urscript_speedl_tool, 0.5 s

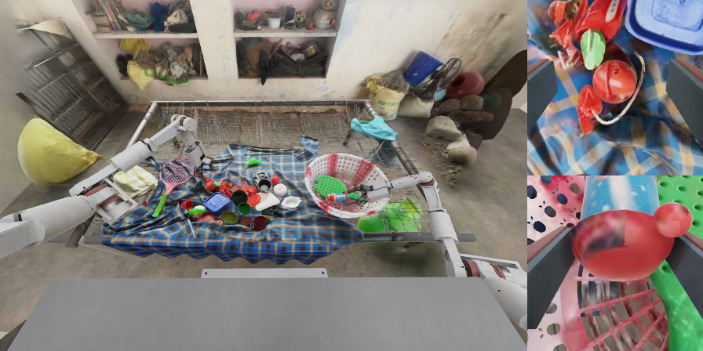R 410 785 464, -69 72 12, 17 0 99, 56. L -278 722 561, 16 98 -7, -38 -1 -93, 66. Base. Camera 840, 0 79 61, 100 0 0

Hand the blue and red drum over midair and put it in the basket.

speedl(in_tool([-0.032, -0.004, 0.030, 0.00, 0.00, 0.00]), a=5) # right
rq_move(208) # right
speedl(in_tool([0.001, -0.001, -0.002, 0.00, 0.00, 0.00]), a=5) # left
rq_move(39) # left
set_base([0.000, 0.000, 0.000])
